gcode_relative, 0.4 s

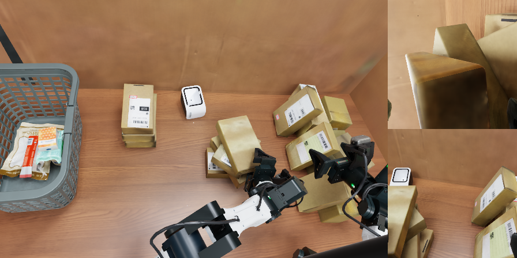R 284 -294 320, 92 17 -35, 18 -98 0, 103. L 324 -139 158, 92 -4 -39, -39 4 -92, 94. Camera -17 198 921, 52 -16 -84, -9 -99 13

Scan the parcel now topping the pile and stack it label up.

T1 G91 G1 X-0.1 Y-0.3 Z0.2
T2 G91 G1 X0.6 Y-0.5 Z-0.8 A0.0 B0.0 C0.0 S94.7
